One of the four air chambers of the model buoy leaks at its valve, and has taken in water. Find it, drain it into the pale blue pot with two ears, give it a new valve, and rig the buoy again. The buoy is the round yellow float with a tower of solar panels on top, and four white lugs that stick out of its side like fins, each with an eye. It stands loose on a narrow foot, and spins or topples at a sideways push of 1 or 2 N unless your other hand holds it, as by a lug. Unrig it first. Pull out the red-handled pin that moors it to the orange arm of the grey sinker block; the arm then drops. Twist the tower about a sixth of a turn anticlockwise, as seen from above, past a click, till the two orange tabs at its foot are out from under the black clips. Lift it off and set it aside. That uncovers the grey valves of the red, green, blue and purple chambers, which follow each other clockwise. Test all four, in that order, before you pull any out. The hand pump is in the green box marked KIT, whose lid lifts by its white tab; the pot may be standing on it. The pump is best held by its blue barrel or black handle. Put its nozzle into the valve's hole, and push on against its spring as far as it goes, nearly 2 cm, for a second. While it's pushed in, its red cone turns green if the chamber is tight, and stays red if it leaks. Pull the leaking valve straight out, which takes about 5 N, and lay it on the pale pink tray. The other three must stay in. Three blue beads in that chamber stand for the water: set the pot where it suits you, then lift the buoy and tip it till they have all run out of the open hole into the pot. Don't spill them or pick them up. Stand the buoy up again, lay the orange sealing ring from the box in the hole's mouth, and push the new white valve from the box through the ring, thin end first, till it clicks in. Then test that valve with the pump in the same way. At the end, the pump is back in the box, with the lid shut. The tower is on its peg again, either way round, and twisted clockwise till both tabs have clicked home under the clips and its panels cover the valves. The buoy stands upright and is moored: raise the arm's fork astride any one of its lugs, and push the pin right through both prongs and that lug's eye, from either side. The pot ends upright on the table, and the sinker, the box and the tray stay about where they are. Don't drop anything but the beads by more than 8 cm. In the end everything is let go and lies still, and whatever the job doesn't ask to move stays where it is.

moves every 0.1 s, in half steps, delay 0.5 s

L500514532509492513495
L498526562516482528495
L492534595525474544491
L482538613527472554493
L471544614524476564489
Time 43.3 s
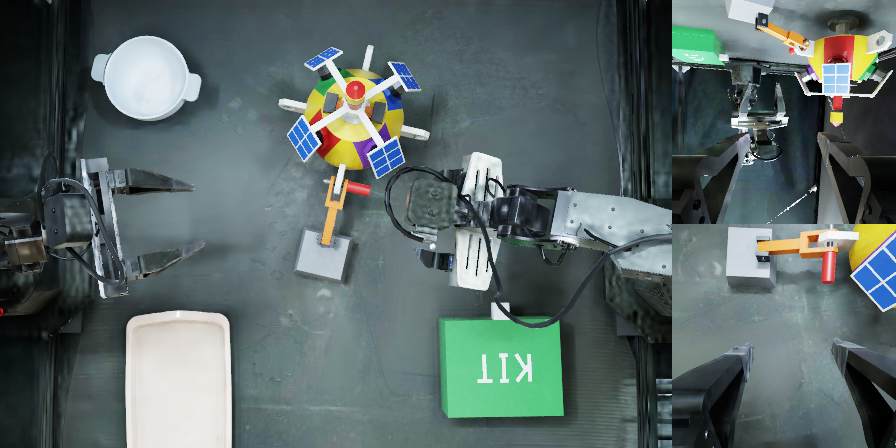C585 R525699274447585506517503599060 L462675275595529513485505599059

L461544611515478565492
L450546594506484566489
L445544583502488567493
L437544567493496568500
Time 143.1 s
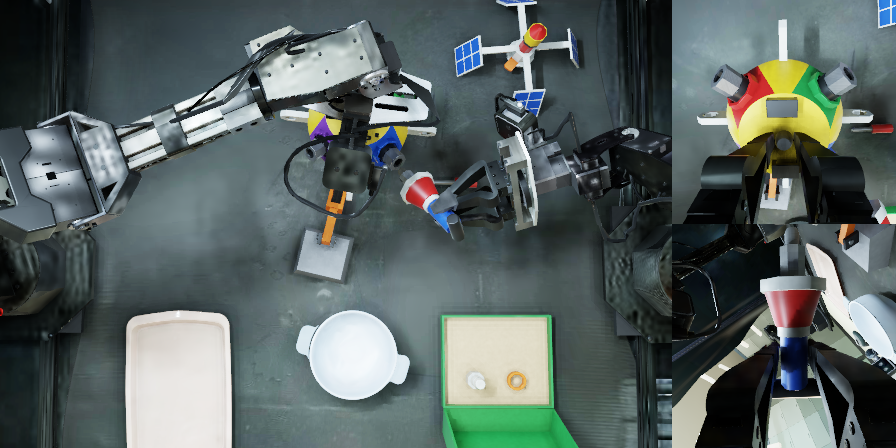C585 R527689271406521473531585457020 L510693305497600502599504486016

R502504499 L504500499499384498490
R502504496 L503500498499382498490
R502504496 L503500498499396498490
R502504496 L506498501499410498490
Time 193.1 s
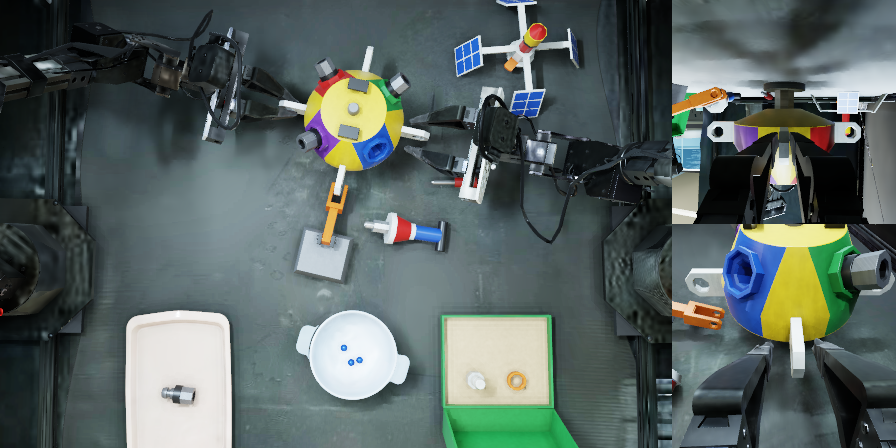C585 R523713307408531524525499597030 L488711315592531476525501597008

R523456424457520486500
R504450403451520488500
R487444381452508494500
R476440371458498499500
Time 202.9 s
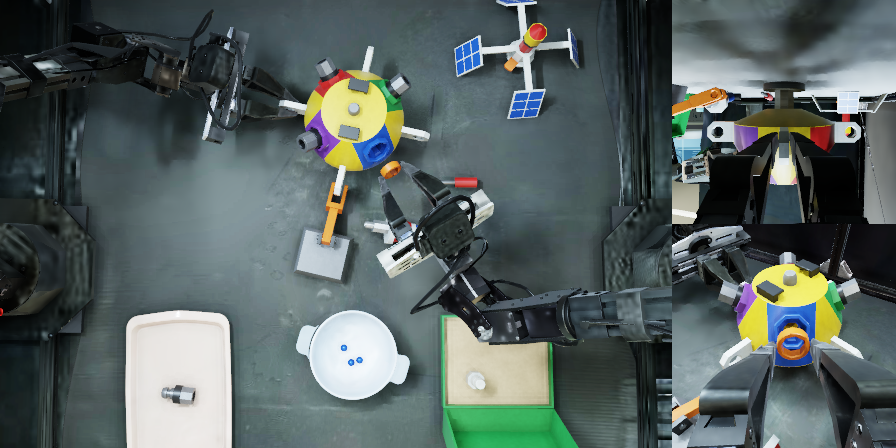C585 R519697294451527583586498551025 L489711315592531476525500597008

hold
R498506508499502503490
R498512516496504505490
R499510513497504502490
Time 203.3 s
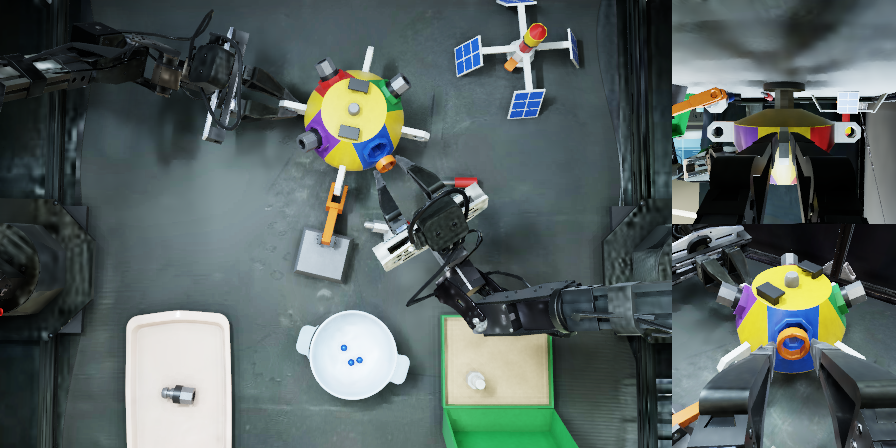C585 R517698295451527583586498552025 L489711315592531476525500597008

R500504507
hold
hold
hold
hold
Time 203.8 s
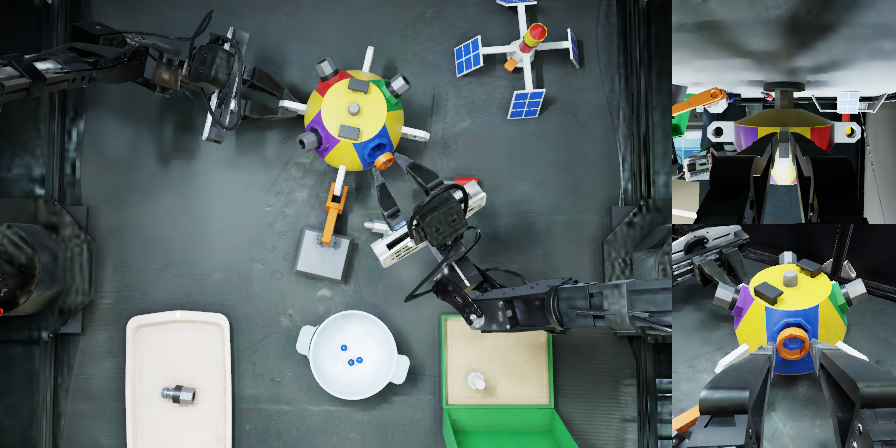C585 R517700297451527583586500551025 L489711315592531476525500597008

R498502501497500499490
R498502504493500500490
R496500508
R496498508
R496496508
R493498504
R494500506
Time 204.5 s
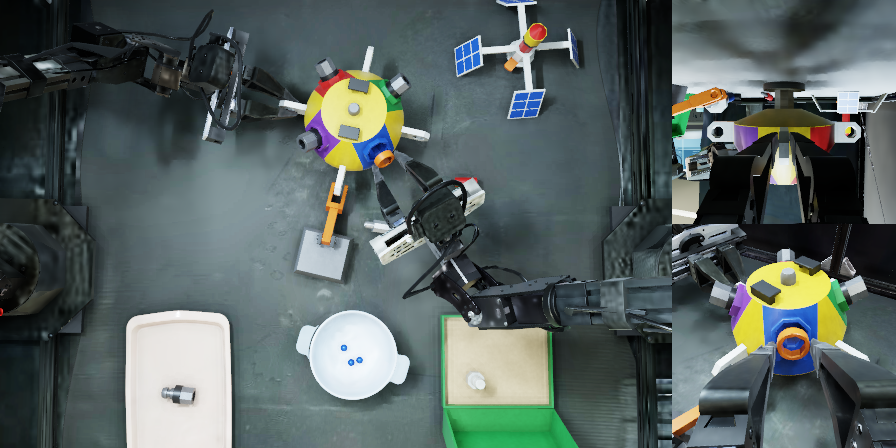C585 R517701297452529583586501550025 L489711315592531476525500597008

R493502504
R497502507
R496500505
R497500502
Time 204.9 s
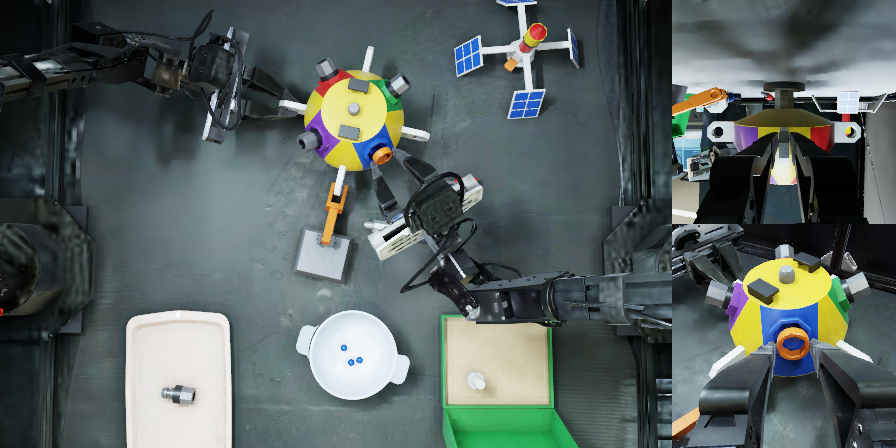C585 R516701298452530582587502550025 L489711315592531476525500597008

hold
hold
hold
hold
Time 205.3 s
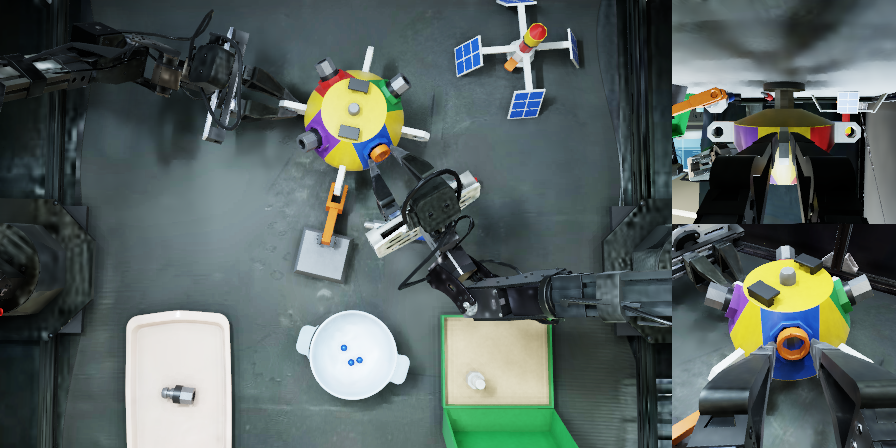C585 R516702299452530582587502550025 L489711315592531476525500597008

hold
hold
hold
R501500502500500500514
R501500502500500500512
R500502500500500500510
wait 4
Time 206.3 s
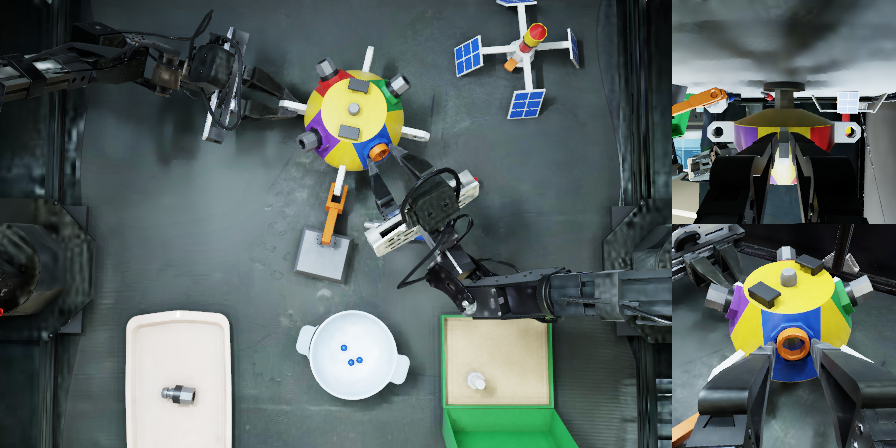C585 R515702299452530582586502550035 L489711315592531476525500597008

hold
R506496491
R511492478
R524484457
R532478440499498498500
R531470428490476485500
R529470425480456475500
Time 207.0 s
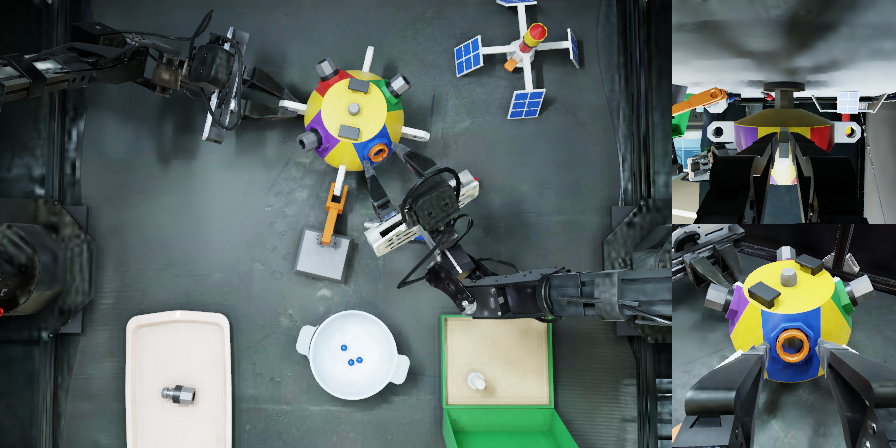C585 R516702300452530582587502550036 L489711315592531476525500597008

R523472424477440472500
R523478419478432474500
R525490413484428477500
R530500412488428479500
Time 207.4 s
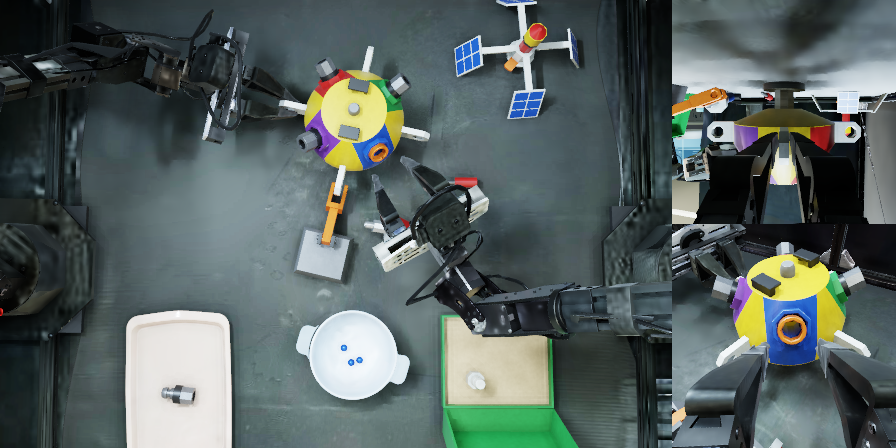C585 R519700293451531582586501551036 L489711315592531476525500597008

R534514407494426480500
R539524404495426482500
R545536399498424482500
R551544400498424482500
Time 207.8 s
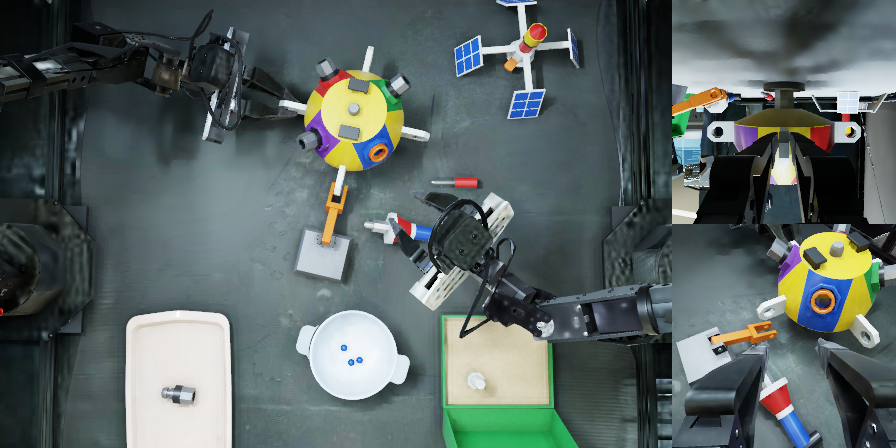C585 R521695279433549556562495578036 L489711315592531476525500597008

R560552396499424484495
R568556396497424485495
R577558392494424487500
R584554392490424490500
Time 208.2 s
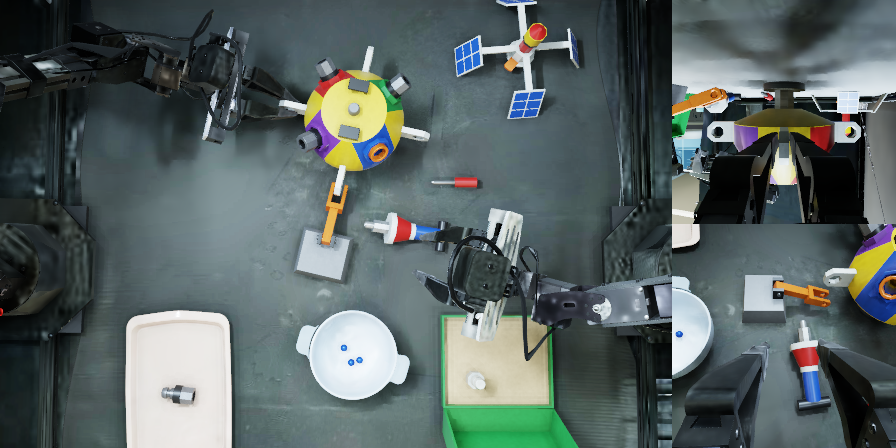C585 R525698263422559522521491598036 L489711315592531476525500597008

R582542403487434495500
R578534416485442496500
R562524439485458496500
R549518455488470496500
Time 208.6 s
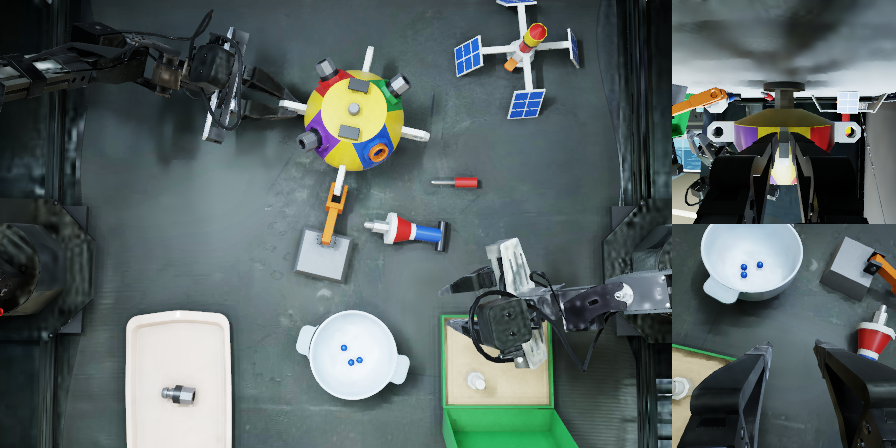C585 R534706244427567486472490596032 L489711315592531476525500597008

R531512474493484497500
R520510487495494496500
R513508494
R510506493
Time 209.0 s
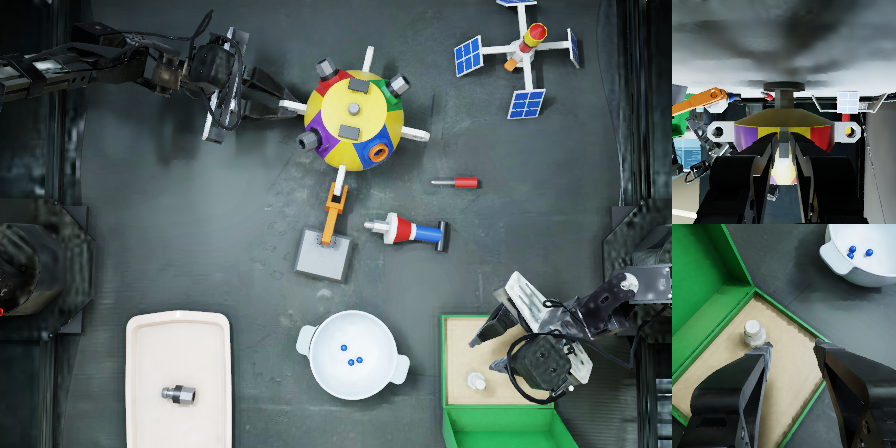C585 R547713226441566453435495575031 L489711315592531476525500597008

R508506494
R507506496
R507504496
R505504497
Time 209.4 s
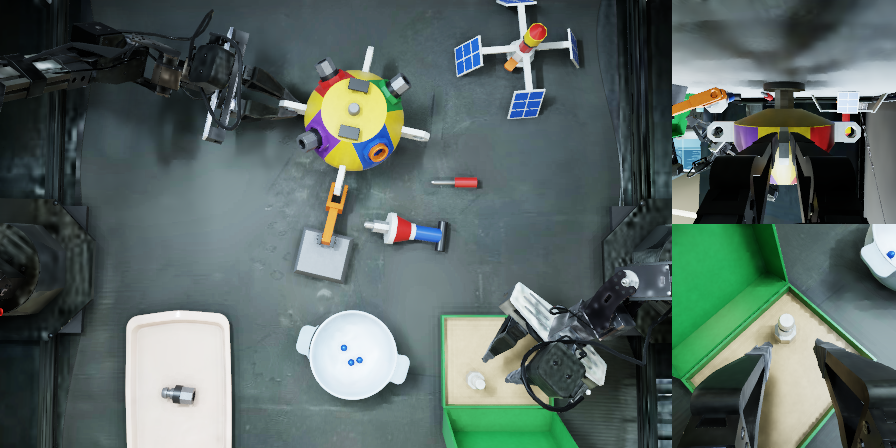C585 R550714223445566449430497571031 L489711315592531476525500597008

R503502498
hold
hold
hold
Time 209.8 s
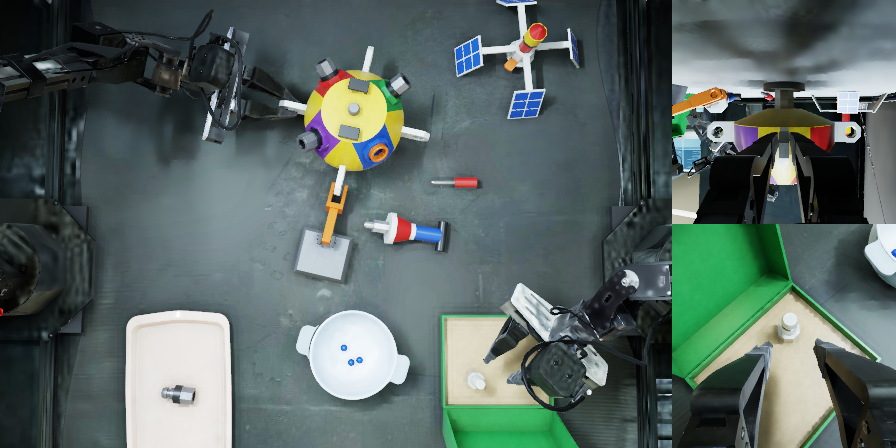C585 R551714223445566448430498571031 L489711315592531476525500597008

R489512491499500503500
R475522481
R472528473
R467526472
R470518477
R472512480
R478506486
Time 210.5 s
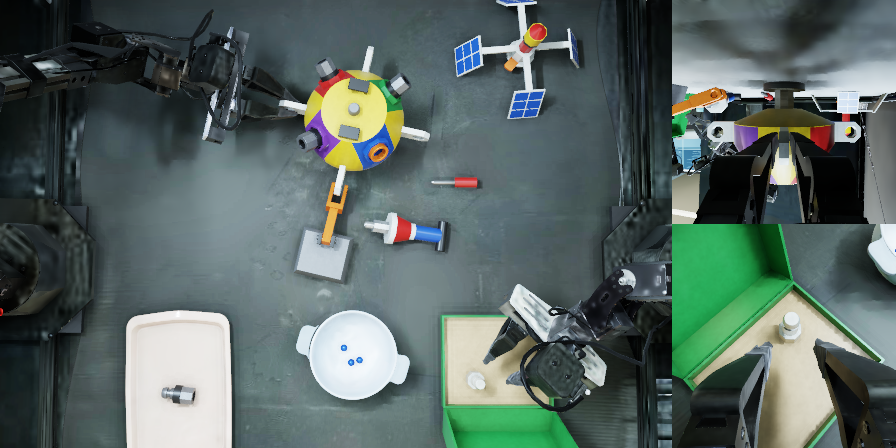C585 R550716222446565447429498571031 L489711315592531476525500597008

R482502488
R487496492498500504491
R488492493498498504491
R491490494498498504495
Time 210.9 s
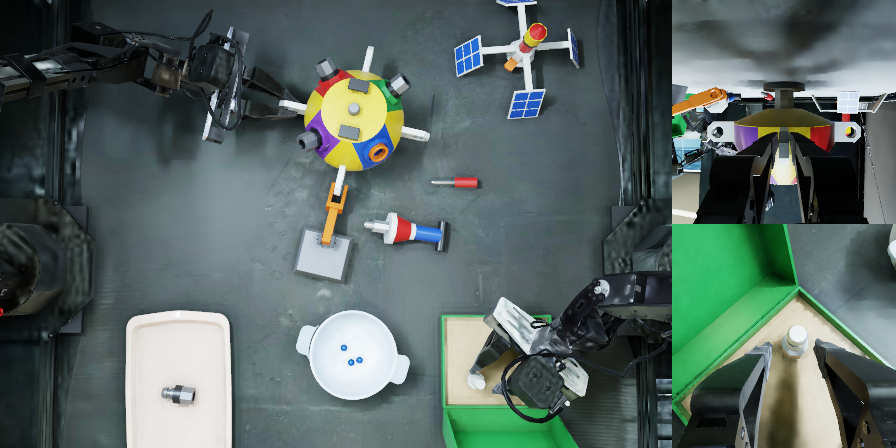C585 R547722218446566447429499571031 L489711315592531476525500597008

R492492496
R492492496
R491492497
R494492499499500503477
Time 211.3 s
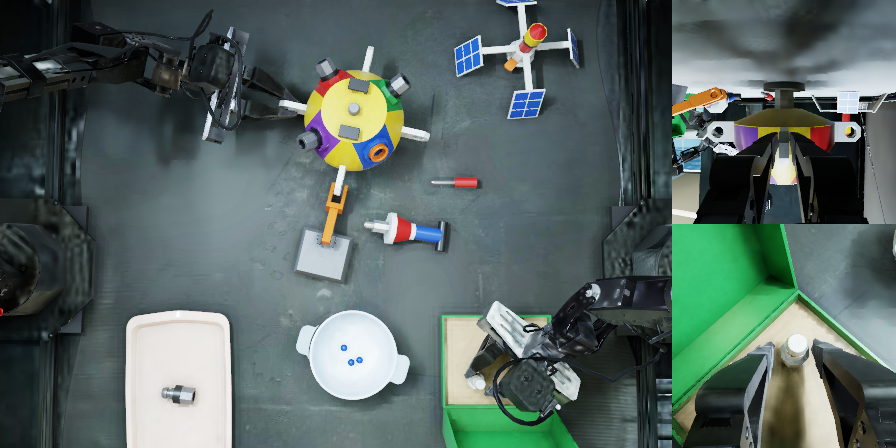C585 R545723216446566447430499571026 L489711315592531476525500597008

R496494501501500502477
R498494501500500500486
R498496501500500500486
R500496500498500501486
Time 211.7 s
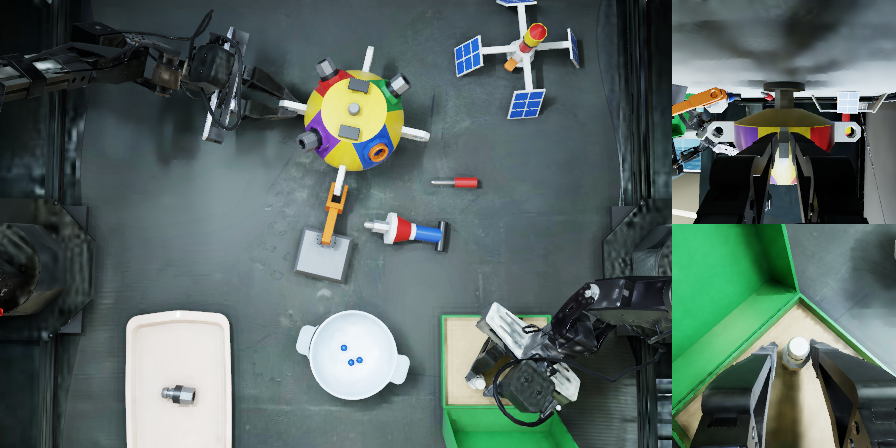C585 R545723216446565447429499571023 L489711315592531476525500597008

R498496501
R498496501
hold
R499498503
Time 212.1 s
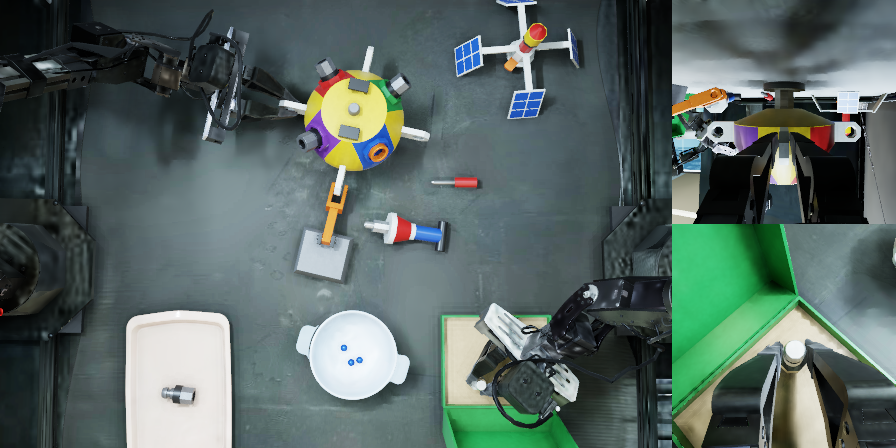C585 R545722216446565446429499570015 L489711315592531476525500597008

hold
hold
hold
hold
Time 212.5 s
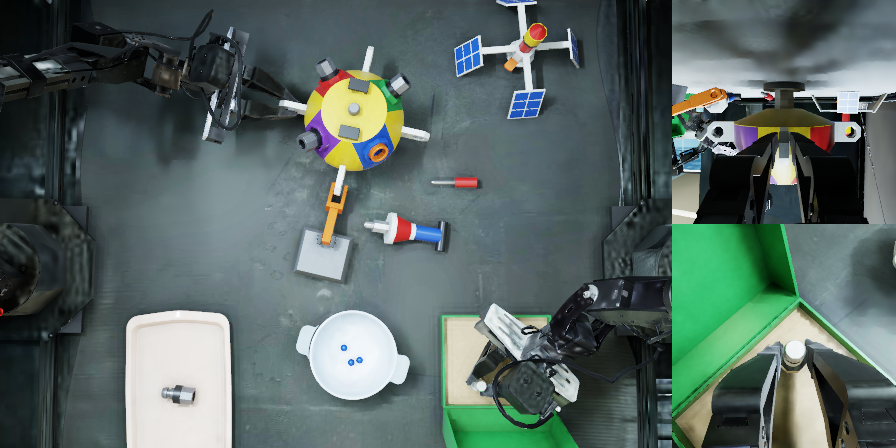C585 R545722216446565446429499570015 L489711315592531476525500597008

R501488502501500504490
R501474504500502510490
R503460519503510512490
R504450534506518515490
R507456563516536506490
R509464581522550497490
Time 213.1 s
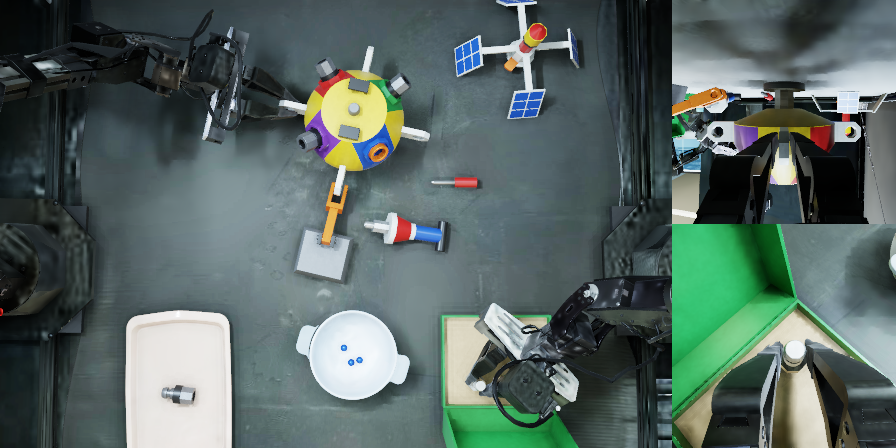C585 R544721216445564446429499571015 L489711315592531476525500597008

R512482586520558479490
R517496583515560466490
R510500573510558457490
R507498563504558452490
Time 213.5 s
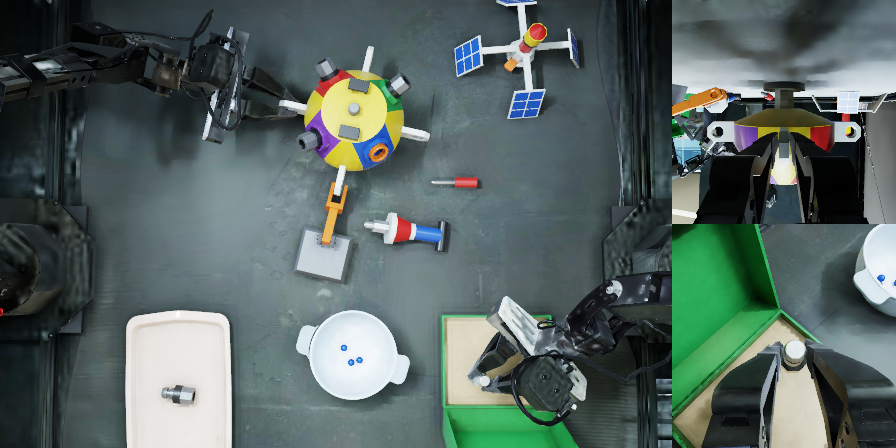C585 R543713221435560453436491576015 L489711315592531476525500597008

R506498552497556449490
R505502550495554446490
R504506548492554445490
R504508545489552445490
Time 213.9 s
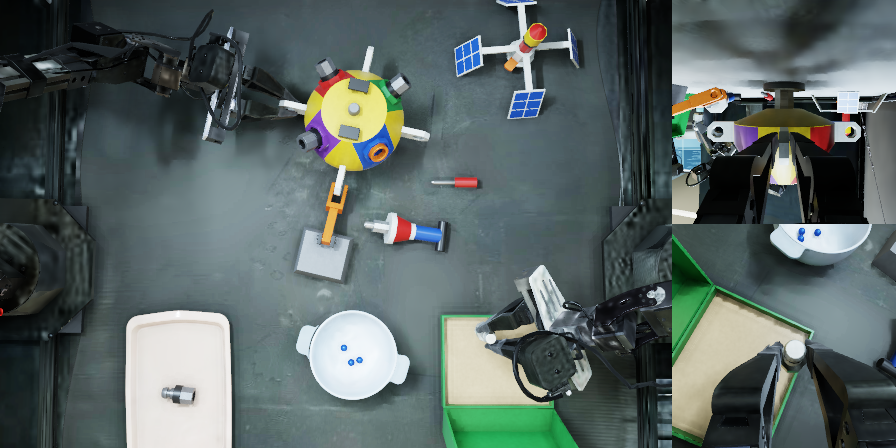C585 R546710238432571485464485592015 L489711315592531476525500597008

R505510543485550445490
R504510541483550446490
R502514539479548447490
R502516539476546446490
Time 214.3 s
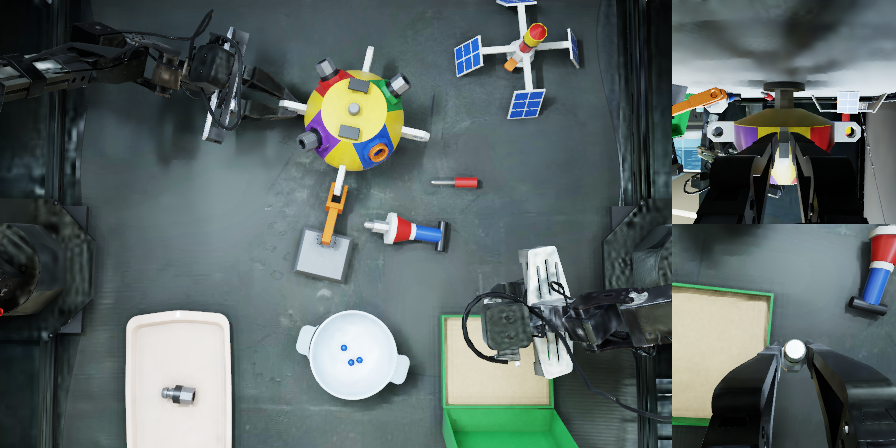C585 R549711249455589504494493600015 L489711315592531476525500597008

R503526537473544446490
R502534535470542445490
R502538525478528457490
R500538517487516470490
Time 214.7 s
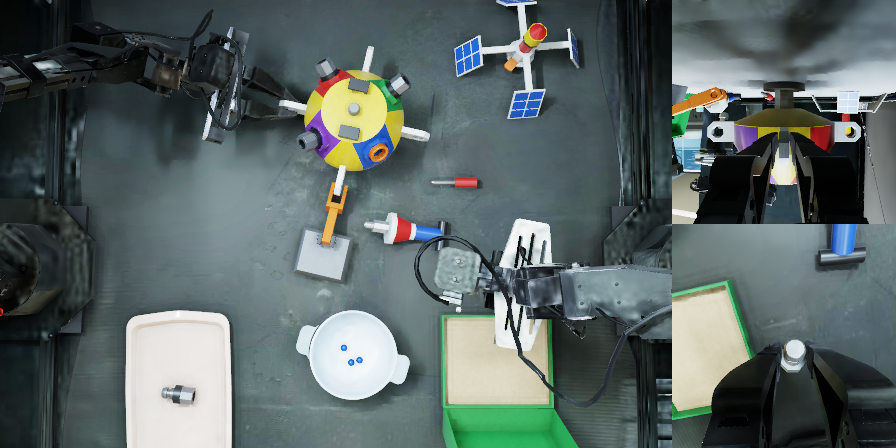C585 R552714257488599504524499597015 L489711315592531476525500597008

R497528507493506483490
R496520501496502491490
R497516502
R497516502
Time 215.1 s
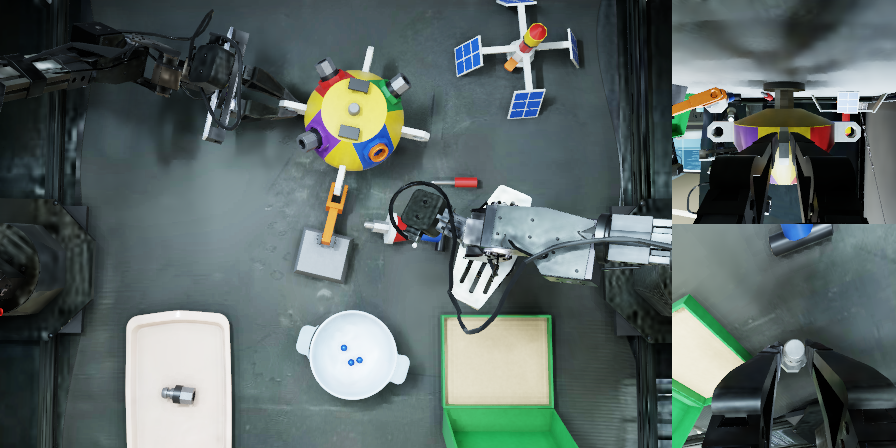C585 R555719263519597488550501587015 L489711315592531476525500597008

R497514502
R498512501
R501510502
R500506500
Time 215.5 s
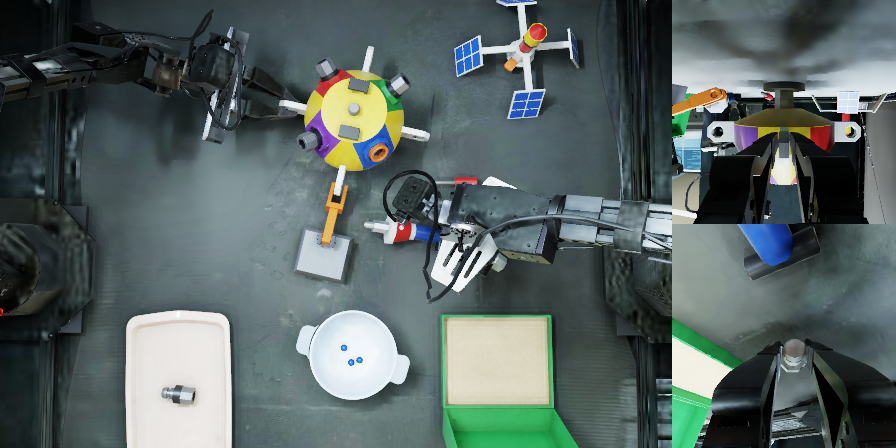C585 R556724264529594482554499584015 L489711315592531476525500597008

R503504501
R503504501
R504502499501498497522
R504500499501498497522
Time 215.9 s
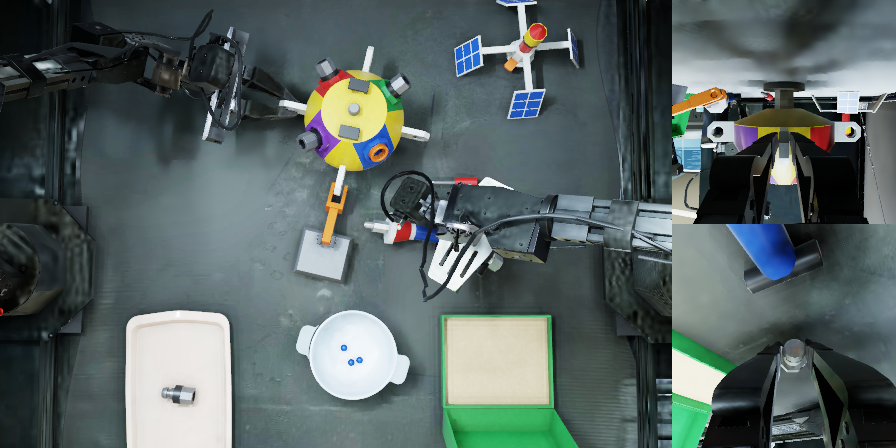C585 R555727264528594482554500584015 L489711315592531476525500597008

R504500499501498497517
hold
hold
hold
